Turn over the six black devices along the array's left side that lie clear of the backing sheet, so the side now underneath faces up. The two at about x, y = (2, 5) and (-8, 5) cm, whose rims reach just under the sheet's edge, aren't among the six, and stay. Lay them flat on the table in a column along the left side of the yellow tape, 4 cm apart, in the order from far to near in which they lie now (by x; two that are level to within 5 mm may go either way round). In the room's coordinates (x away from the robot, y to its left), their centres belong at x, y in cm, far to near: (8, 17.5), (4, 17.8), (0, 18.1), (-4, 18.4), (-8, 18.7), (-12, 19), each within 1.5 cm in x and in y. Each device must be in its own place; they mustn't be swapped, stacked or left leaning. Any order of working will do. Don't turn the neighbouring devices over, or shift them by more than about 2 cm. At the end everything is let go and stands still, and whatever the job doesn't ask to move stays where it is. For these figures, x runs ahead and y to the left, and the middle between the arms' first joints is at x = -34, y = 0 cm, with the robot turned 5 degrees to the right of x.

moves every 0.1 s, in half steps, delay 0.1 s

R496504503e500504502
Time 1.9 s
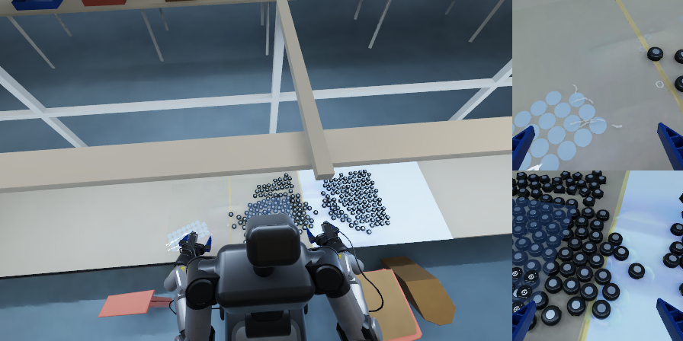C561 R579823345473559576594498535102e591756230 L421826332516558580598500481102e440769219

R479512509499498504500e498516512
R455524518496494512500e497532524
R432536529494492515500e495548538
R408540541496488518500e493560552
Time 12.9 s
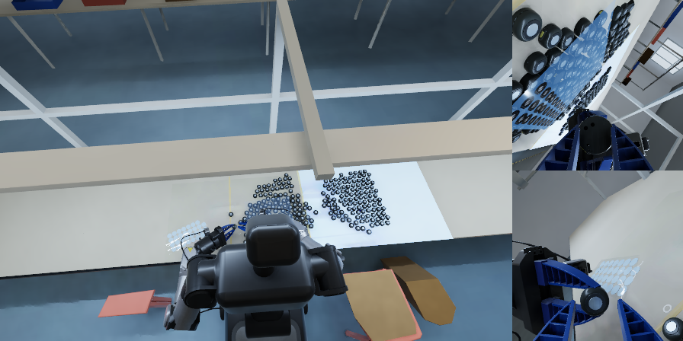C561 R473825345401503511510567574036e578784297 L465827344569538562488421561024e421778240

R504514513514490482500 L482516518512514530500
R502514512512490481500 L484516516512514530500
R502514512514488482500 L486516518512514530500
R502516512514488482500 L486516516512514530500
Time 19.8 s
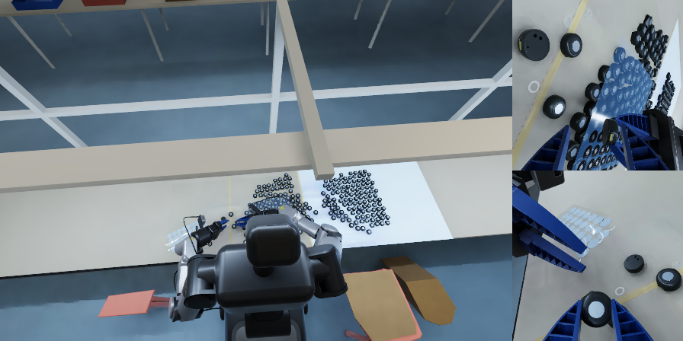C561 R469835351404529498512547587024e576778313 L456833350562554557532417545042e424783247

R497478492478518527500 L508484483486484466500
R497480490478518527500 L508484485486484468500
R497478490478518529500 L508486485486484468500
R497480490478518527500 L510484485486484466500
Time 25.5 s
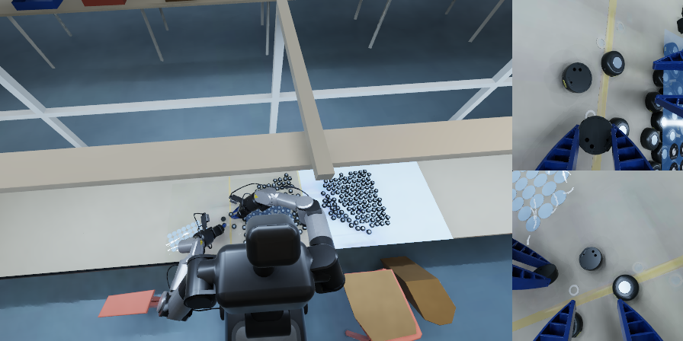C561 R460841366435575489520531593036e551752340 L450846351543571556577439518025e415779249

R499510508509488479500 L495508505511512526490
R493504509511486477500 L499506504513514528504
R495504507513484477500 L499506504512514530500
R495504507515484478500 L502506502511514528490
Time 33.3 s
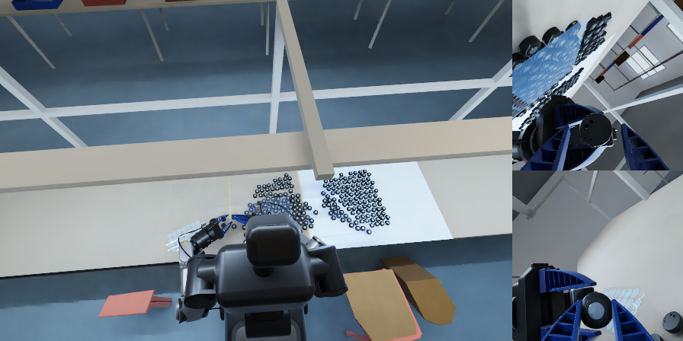C561 R464822357402489519505575566025e563785304 L462823355569527567463434565042e429785248

L523498511e490498501
L515496506e484494498
L512496502
Re511498506 L508496501502500500475
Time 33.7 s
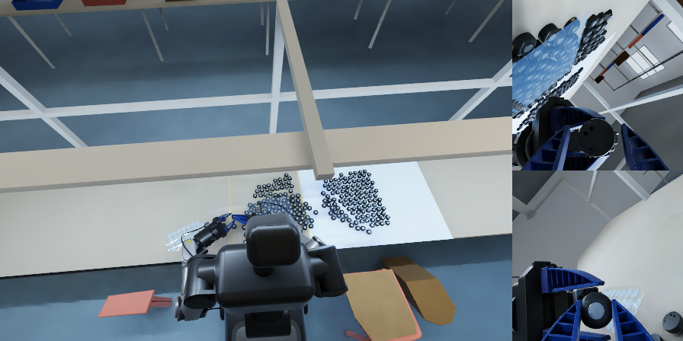C561 R464822357402489519505575566025e563785304 L465823356569527567462434565042e428785248

Re511496506 L506496501502500502475
R497504494 L504498501500500500486e490496499
R497500496 L504498499500502500494e490496499
R497500496500500498514 L504498499500502500494
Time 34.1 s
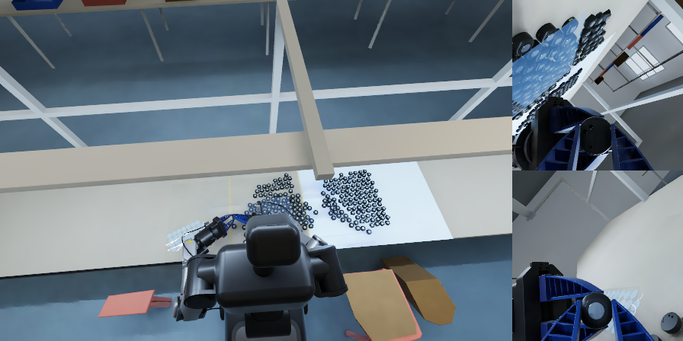C561 R465822357403489520505575566025e564784305 L465822357569527568463433565024e427785248

R498500498500500498512 L504500499500502500494
R506502497502496496508 L496504501503504504504
R515508496505494493500 L485510504505506511500
R515510496510490487500 L481514508508508519500
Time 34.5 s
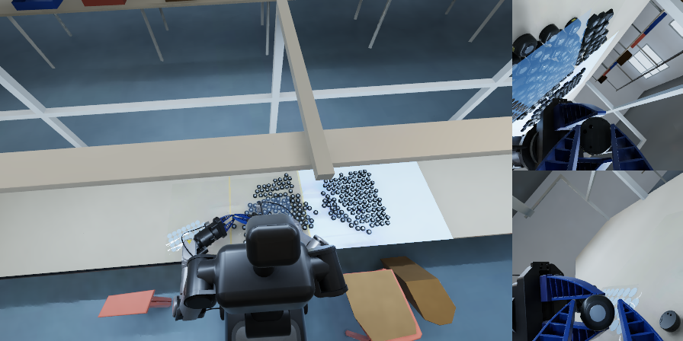C561 R466822357402492518507573567036e566784305 L464824357569529566467431565024e426785249

R511512495512486483500 L481516510513512528500
R511514495514486482500 L484516512512514530500e469492520
R511516495516486482500 L484516512512514530500e469492522
R509516493516484482500 L488516513512516530500
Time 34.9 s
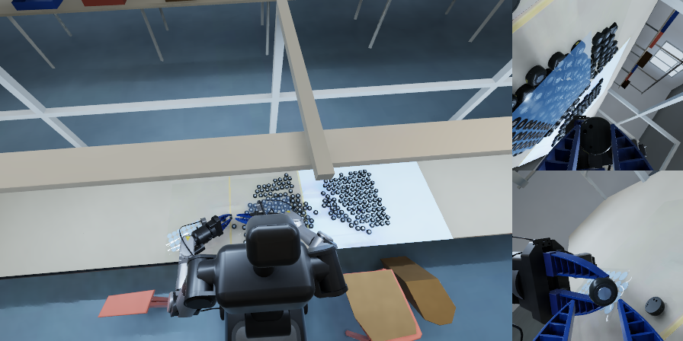C561 R469825356400503509509566575036e571781309 L460828359568538563489421560024e421784253

R509516495514486482500 L488516513512516530500
R509516495514486482500 L488516515512514530500
R509516493514484482500 L488518515512514530500
R507516493516484482500 L490516515512516530500
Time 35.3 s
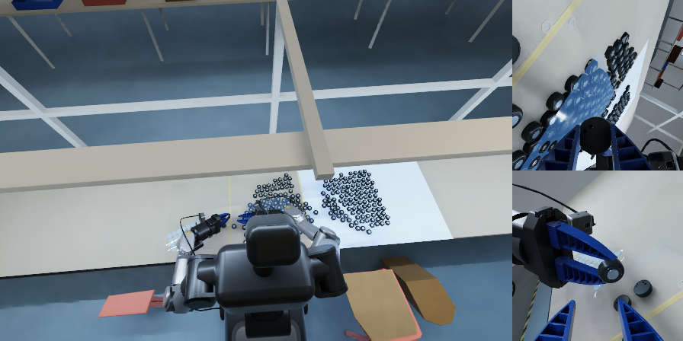C561 R471829355401516499508556582036e575778314 L457832361565548559513416553024e416782257

R507516493517486480500 L488516515512514530500
R507518493515486480500 L488518515512514530500
R507516493514484482500 L490516513513516528500
R507516495514484482500 L492516515513516528500
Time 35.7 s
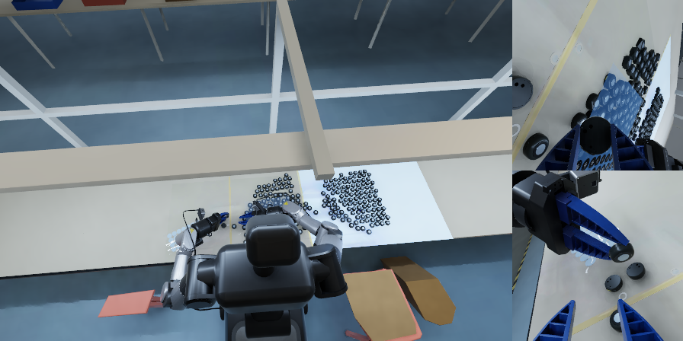C561 R473832354405530492507546588036e577774319 L454836364560557557537418543024e414782260

R507518495516486482500 L490518515510514530500
R507518495516486482500 L490518513512514530500
R507518493514484482500 L492516513512516530500
R507516495514484482500 L494516513512516530500
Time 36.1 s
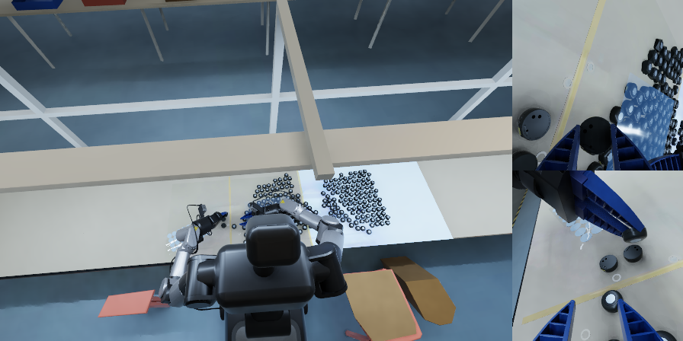C561 R474836353411544486503536593036e578769324 L451841366552565556558426533024e412781263

R507518495514486482500 L494514517514516530500
R507518493514486482500 L494516513513514528500
R507516493514486484500 L494516511511514526500
R504510497509490489500 L497510508506510517500
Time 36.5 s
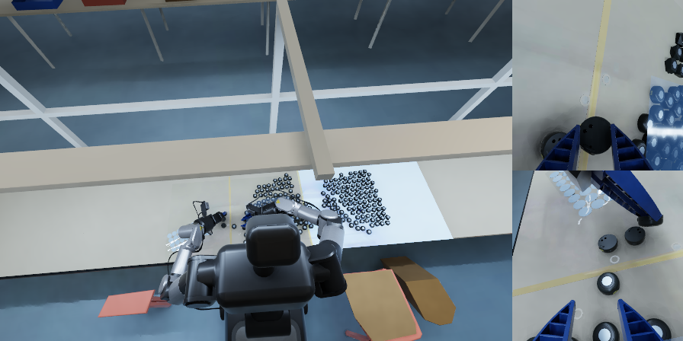C561 R476840352419556483498526597036e578765329 L449845369543570557576438519024e412781265

R504510497510490487500 L497508510508510519500
R506514497514488484500 L495512509511512526500
R502506498509490489500 L501506506508508515500
R502506498509490489500 L505502505508510517500
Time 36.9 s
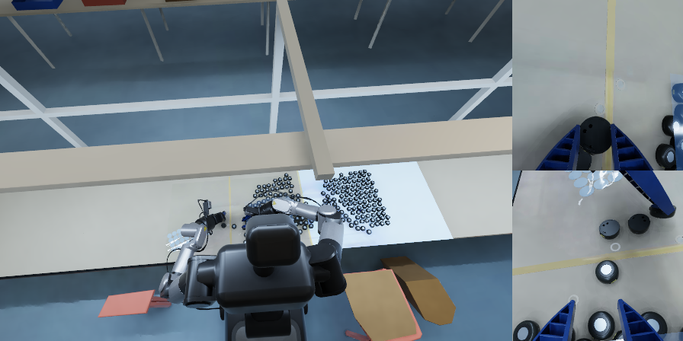C561 R476841352425564482494520598036e576760333 L447847370537573558585448511024e412781266

R504510497514486484500 L501506506511514526500
R502506496514484482500 L503506506513516528500
R502506498514484482500 L503504504513514528500
R500506498516484482500 L505504505513514528500
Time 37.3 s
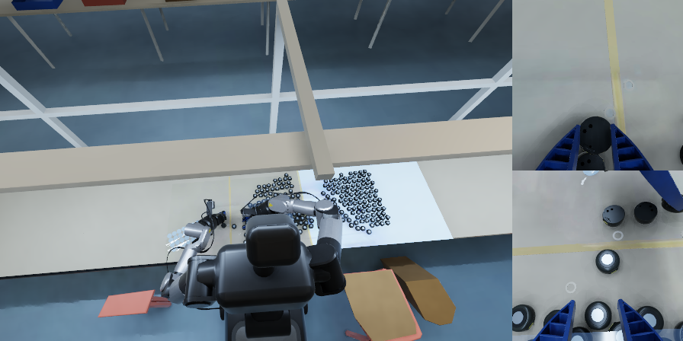C561 R478843352436575483487512598036e573755338 L446848372527575561594467499024e414782266

R499506494516484482500 L504506502510516530500
R499504496512486485500 L504506502509512523500
R499506496509488489500 L504506502508510517500e519510494
R502508496509490489500 L504508501506508515500
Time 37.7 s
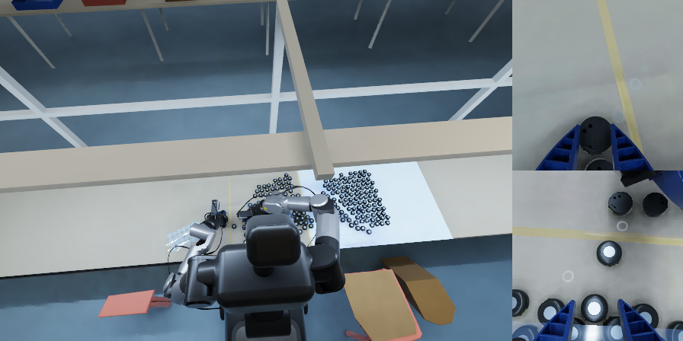C561 R478845352446583485480505598036e568750342 L446850372519574564598485488024e416784265

R501506494507492491500 L500506502504506513500
R499506494505492495500 L502508502503506508500
R501506496505494495500 L502508502503504508500
R502508498505496493500 L501506504505504509500
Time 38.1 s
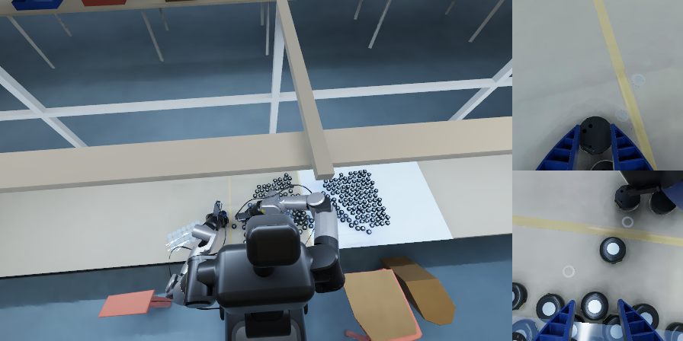C561 R479846351451586486476502597036e566748343 L445851373515574565599494485024e418785265

R501506496505494495500 L504506502505506509500
R501504494502494496500 L502506498501504504500
R501506496 L502506498500502502500
R500508498 L502508500e519508496
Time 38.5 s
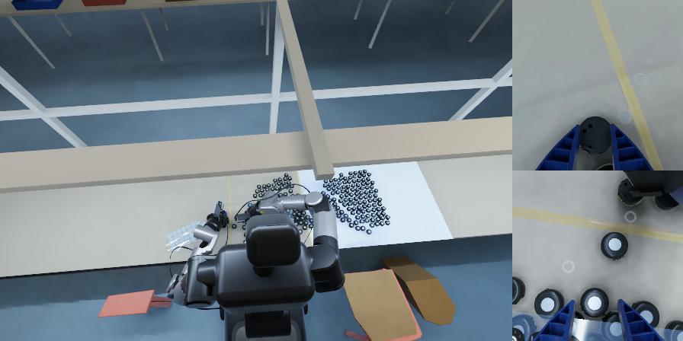C561 R479846351453587487473500596036e564747343 L445852373514573567598498482024e420785264

R502510498502498496500 L502508502502502502500e521510497
R502510496 L500508502502500502500
R501504496 L500506500
L500506498
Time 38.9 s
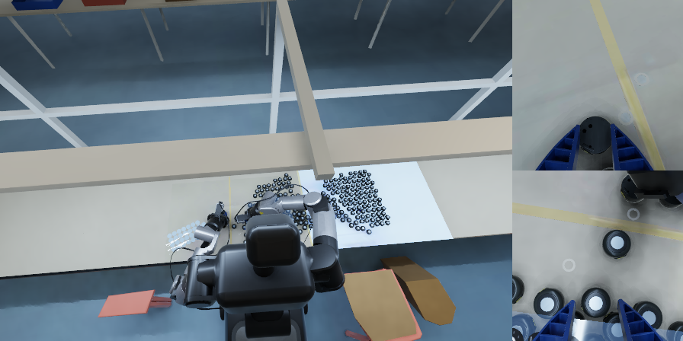C561 R479848351454588487473500596036e563747343 L445853374513572568598500481024e422786264

L500504498
L501504496
L501504496
L501504496
L501504496
L501504496
L501504496
R496510499 L501504496498500500514
R496518499 L501504496498500500514
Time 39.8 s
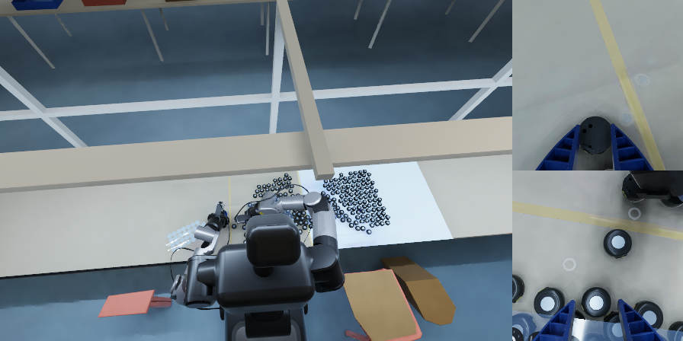C561 R479848351455588487472500596036e563748343 L445854373513573567598500481028e422787264

R498522500 L500500500500500500509
R500520498 L502496502
R500518498 L504486499499498494506
R502518500 L505474493495496489506
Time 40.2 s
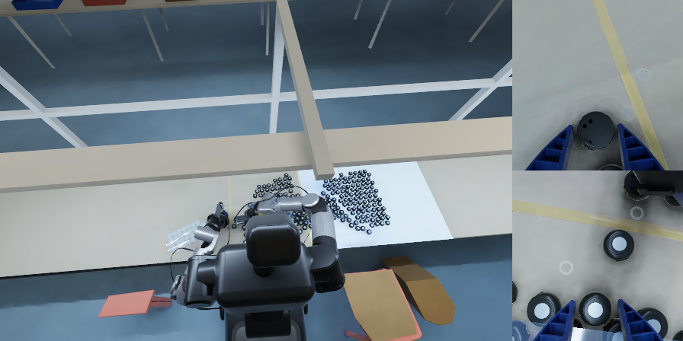C561 R478852350455588487472499596036e561750342 L445854372514574566598498482039e422786264

R502512500 L500478498499496492500e505502493
R500506500498500500481 L503480494496492483500e505502491
R500502500500500500481 L508478485489486472500
R502502500500502500490 L501480494494490481500
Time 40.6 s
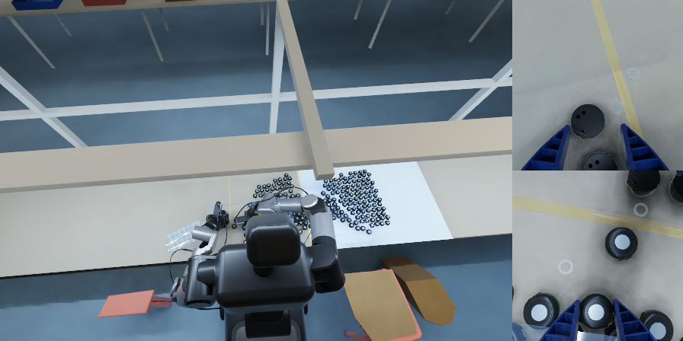C561 R478853350455588487472500596025e560751342 L446850370520575563598484488042e422786262

R502500500500500500493 L501482492494490481500
R502500500500500500493 L506478485489488472500
R502502500500500500493 L501482492492492481500
R498490500496504503490 L501482492492490481500
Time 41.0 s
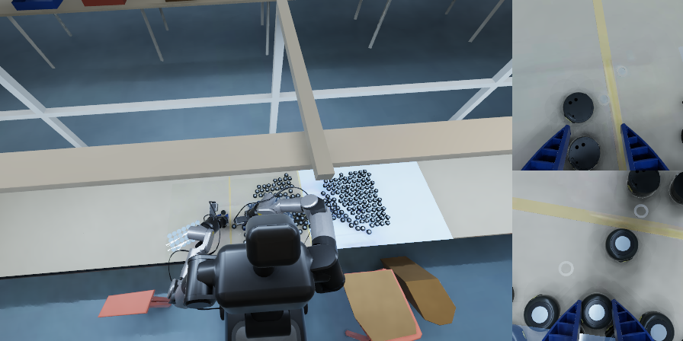C561 R478853350455588487472500596025e561751341 L447847367526576560595470496042e420785261

R494480499493508509490 L508478485490486470500
R492474499486516518490 L505476480488484468500
R493474495479520525490 L503478480488484468500
R494476497479522525490 L507478481488484468500
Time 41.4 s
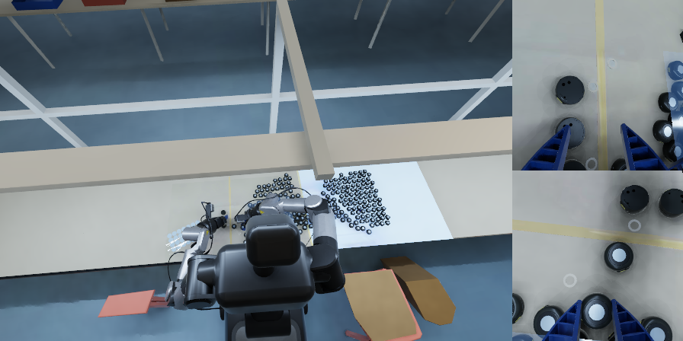C561 R475848349443580483479506598025e566754340 L449843363538574556585449510042e418784259

R492478497479524525490 L505478480486484468500
R492478497478522527490 L507478481488484468500
R493478495478522527490 L505478480488484468500
R494480497477524525490 L507480477486484466500
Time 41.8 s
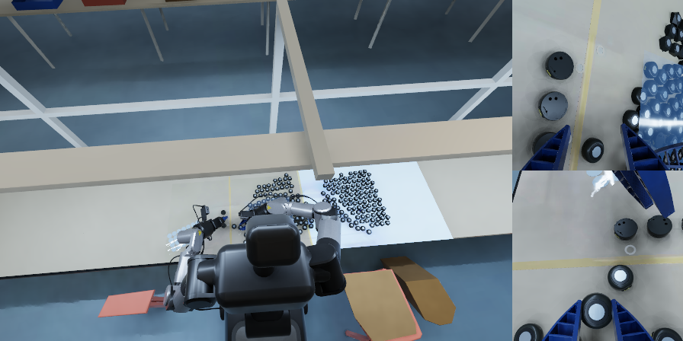C561 R472842347426564481491518598025e574761333 L451839358549569553568432526042e418783256

R495480495477524525490 L505480478486482468500
R494480497479524525490 L505482478486482468500
R495480495479522525490 L507480479488484468500
R493480493477522525490 L507480479488484468500
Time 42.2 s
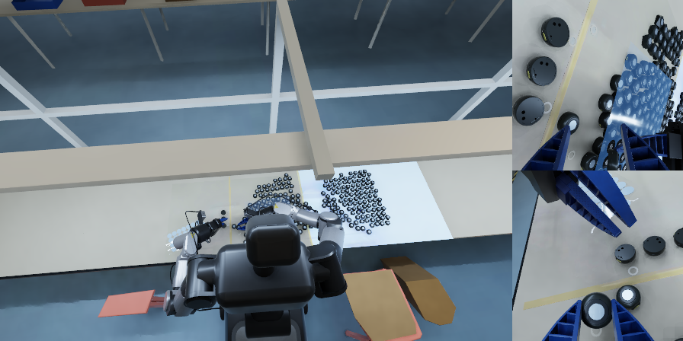C561 R470837346412546485501533595025e578769324 L453835353559561553546421540042e419782252

R491480493476522527490 L507480479486484466500
R491482493476522527490 L507482479486484466500
R491482493477522525490 L507482481486482468500e523504481
R491480493479522525490 L507482479486482468500
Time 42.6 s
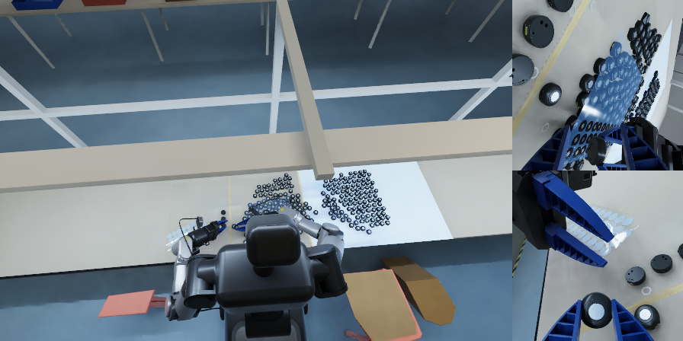C561 R468832344404526493507548587025e578777313 L455831348566552554520418553042e422782248

R493480493478522527490 L507480479486484466500
R493480493476522527490 L507480479486484466500
R491482493476522527490 L507480481486482468500
R491480493476522527490 L507480481486482468500
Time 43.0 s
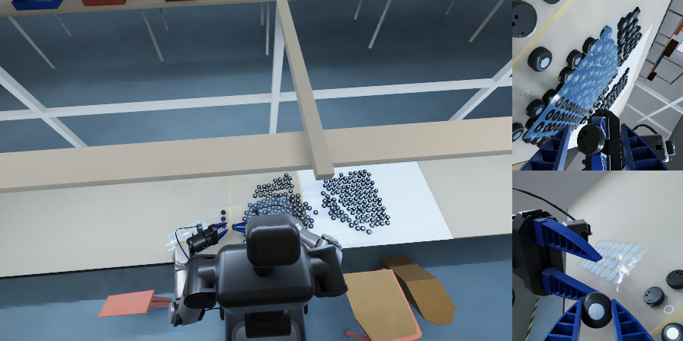C561 R465827343400505505507562578025e575783302 L457827343571540558493422563042e426782243

R493482493477522525490 L507480479488484468500
R495480495481518522490 L508480483491488475500
R493480495484516518490 L510478485492492483500e497486475
R498490498491510509490 L505484493497496494500e488486482
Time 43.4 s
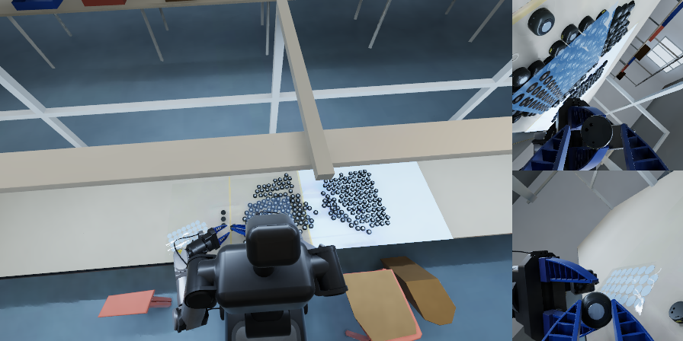C561 R463822341402491518506574567025e571786294 L459822339572531562473431567042e429781239

L502496496
R503500504
R503502504 L500496502
R504502502 L500496502
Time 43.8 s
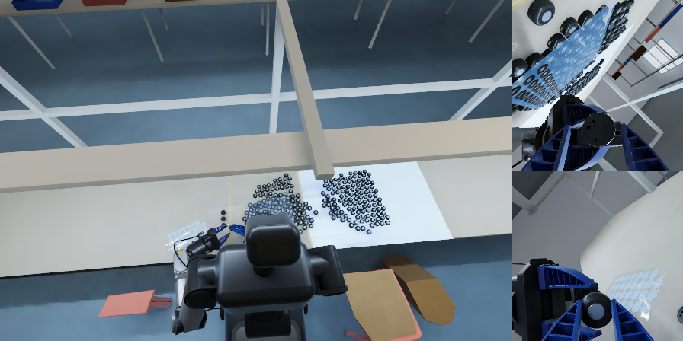C561 R463821341402490520506575566025e570787291 L459822338572531561473431567042e428780237

R504502502
R504502502
R504502502
R504502502
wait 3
L509502507
L519502512
L523498513
